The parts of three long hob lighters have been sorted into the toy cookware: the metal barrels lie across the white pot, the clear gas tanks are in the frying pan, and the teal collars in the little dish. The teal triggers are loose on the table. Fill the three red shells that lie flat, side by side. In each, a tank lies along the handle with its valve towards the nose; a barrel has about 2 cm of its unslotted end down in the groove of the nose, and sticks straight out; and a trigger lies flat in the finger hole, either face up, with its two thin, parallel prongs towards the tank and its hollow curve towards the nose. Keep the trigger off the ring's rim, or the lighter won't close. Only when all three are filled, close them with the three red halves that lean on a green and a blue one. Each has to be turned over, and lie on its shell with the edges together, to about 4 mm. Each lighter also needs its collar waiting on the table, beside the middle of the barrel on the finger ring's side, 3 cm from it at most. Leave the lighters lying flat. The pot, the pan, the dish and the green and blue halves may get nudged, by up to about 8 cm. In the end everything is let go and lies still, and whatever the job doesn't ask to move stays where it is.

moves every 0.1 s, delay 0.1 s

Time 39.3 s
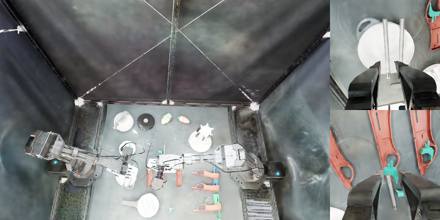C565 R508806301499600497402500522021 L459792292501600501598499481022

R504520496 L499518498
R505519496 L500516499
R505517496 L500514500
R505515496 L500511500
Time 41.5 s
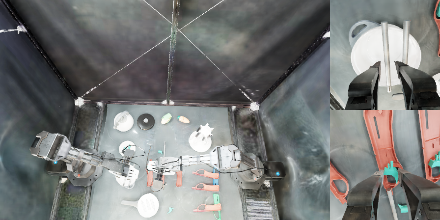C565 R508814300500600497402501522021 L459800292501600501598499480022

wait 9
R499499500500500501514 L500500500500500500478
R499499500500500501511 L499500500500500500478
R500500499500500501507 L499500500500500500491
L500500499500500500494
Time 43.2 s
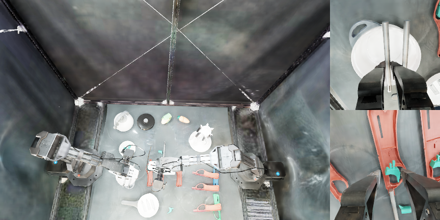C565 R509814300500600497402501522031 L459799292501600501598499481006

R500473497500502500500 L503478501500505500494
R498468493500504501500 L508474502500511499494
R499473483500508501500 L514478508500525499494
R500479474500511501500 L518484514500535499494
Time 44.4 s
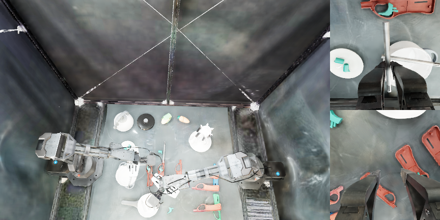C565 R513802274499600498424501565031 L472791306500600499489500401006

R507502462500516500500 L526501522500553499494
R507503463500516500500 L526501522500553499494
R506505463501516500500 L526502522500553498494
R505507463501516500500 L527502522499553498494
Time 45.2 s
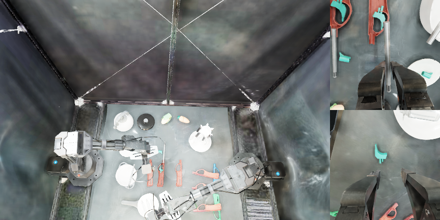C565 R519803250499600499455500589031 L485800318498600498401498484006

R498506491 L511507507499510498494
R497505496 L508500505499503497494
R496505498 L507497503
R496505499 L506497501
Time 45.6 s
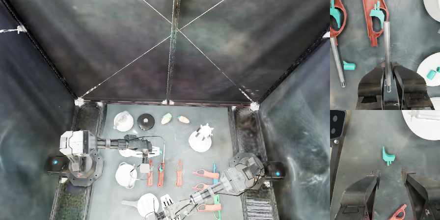C565 R519804248498600499458500591031 L486803320499600498400499493006

R496505499 L505497501
R498503499 L505497501
R498502499 L505497502
L503498502
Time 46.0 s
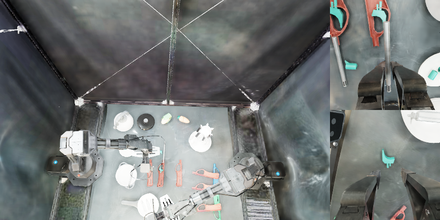C565 R518805248498600500457500591031 L487802320500600498400500493006

L501499502
hold
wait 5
R502508501 L504503507
R504517503500501499500 L507507514500499500494
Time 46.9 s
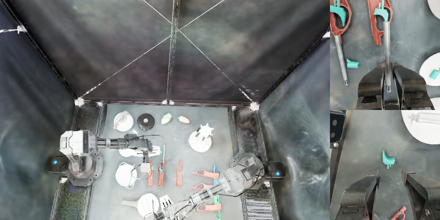C565 R518805248498600499457500590031 L488802321501600498400501493006

R505521503 L508513517
R505521504 L506515516
R504518504 L505516512500499501494
R504517504 L503517509
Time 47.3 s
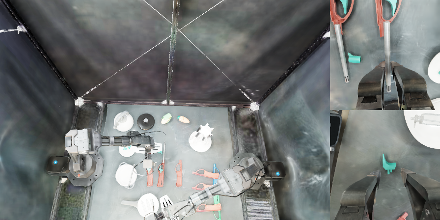C565 R518810248498600499458500591031 L490806326501600498400501492006

R504515504 L500517506
R504514504 L498516503500500501494
R504512504 L497514501
R504510504 L495514499
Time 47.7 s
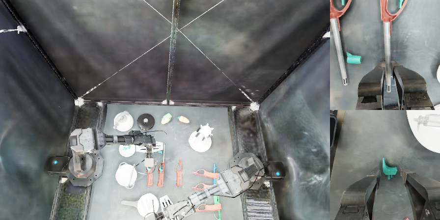C565 R518814248498600499458500591031 L491811328501600498400501491006

R502507503 L496510499
R500503501500501500500 L496507499
R500502502 L496505499
R500501502 L497504500
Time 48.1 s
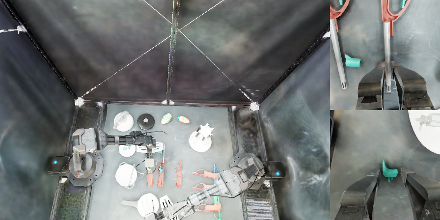C565 R518815248498600500458500591031 L491812328501600498400501491006

L497503499
L497502499
R501500502 L497502499
R500500502 L497502499
L498502500
L498501500
L498501499
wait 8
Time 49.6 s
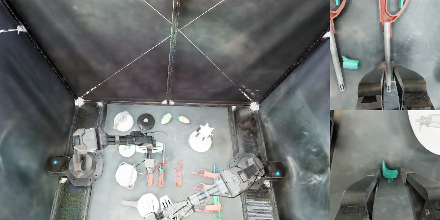C565 R518815248498600499458500591031 L491813328500600498400500491006

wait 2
R500500501500500500481 L501500500501500499514
R500500501500500500481 L500500500500500499512
R500499500500500500489 L500500500500500500509
R499499501500500500492 L501498500
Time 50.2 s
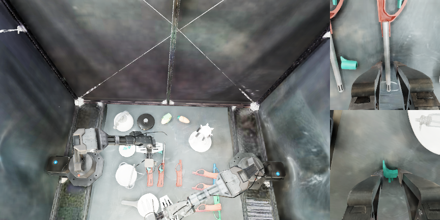C565 R518815248498600499458500591021 L490814328500600498400500492017

R500500500500500500492
R499499500500499501492 L503498500
L502490500
L502481500
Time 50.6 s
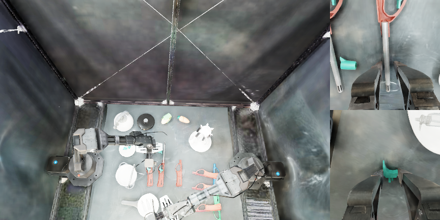C565 R518815248498600499458500591021 L490813328499600498400499492017

L496472501500494499500
L491467502501488498500
L472472504501472499500
L455479506500459500500
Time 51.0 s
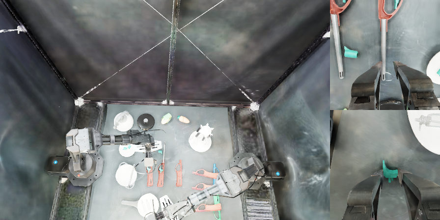C565 R518815248498600499458500591021 L487803328501600498403500475017

L440489508499447500500
L434495510499441500500
L436502508499442500500
L439506507499445501500
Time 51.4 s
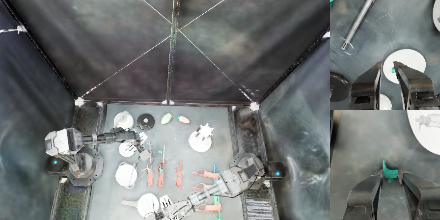C565 R518815248498600499458500591021 L466800330503600498443500418017

L455508505500459501500
L468508504500472501500
L483506502500487501500
L491505501500495501500
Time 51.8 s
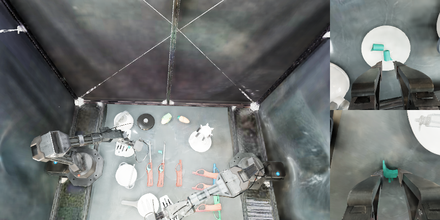C565 R518815248498600499458500591021 L454801332503600499479500402017

L496504500
L497504500
L497503501
L498503500
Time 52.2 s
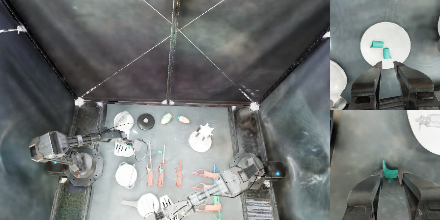C565 R518815248498600499458500591021 L453801332503600500480500402017

L498503500
L498503500
L499502500
hold
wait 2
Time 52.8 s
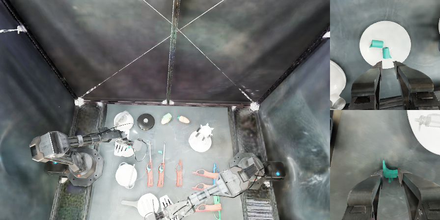C565 R518815248498600499458500591021 L453802332502600499480500402017

hold
L499508500499501501500
L497517500
L497519500499502501500
L498518500
L500515499
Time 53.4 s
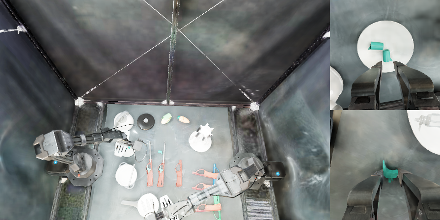C565 R518815248498600499458500591021 L452807332501600499480499402017

L500513499
L500511499
L500509499
L501505500501501499500
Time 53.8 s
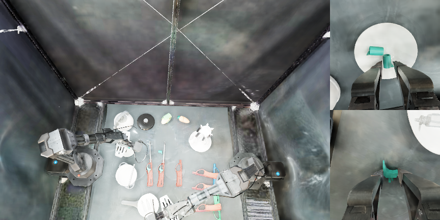C565 R518815248498600499458500591021 L452811332501600499480499402017

L501502501
hold
hold
hold
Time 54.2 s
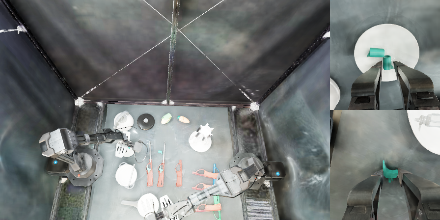C565 R518815248498600499458500591021 L452812332502600499479499402017

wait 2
L501500499500501499488
L500500499500501499488
L500500499500501500492
L500499500500500500492
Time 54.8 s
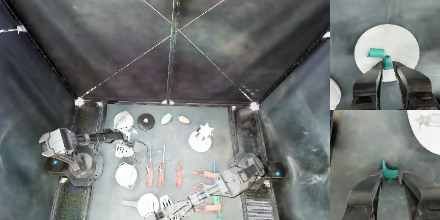C565 R518815248498600499458500591021 L452812332502600499479500402015

L499500499500500500492
R500491500 L499491499
R501482500 L499482500
R501473504499507500490 L504474500
R501469510499514500490 L511470500501499497490
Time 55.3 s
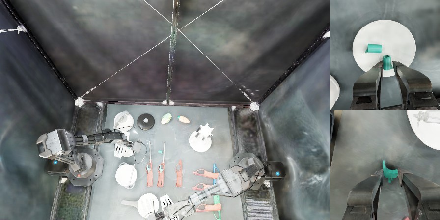C565 R519811249499600500459500591021 L451808331500600499479499402015

R504473526499530501490 L522474499501497495490
R507478540500544500490 L530480498501495493490
R512487554500556499490 L537486497501493492490
R515493559500562499490 L540490497501492492490
